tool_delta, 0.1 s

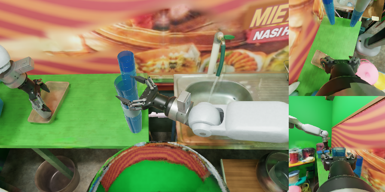R -108 608 475, -87 1 50, 50 -4 87, 91. L -443 762 525, 22 97 11, 28 4 -96, 101. Camera 936, -5 82 58, 100 6 0

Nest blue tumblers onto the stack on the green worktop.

R483500500500500500501 L512508500501504499501
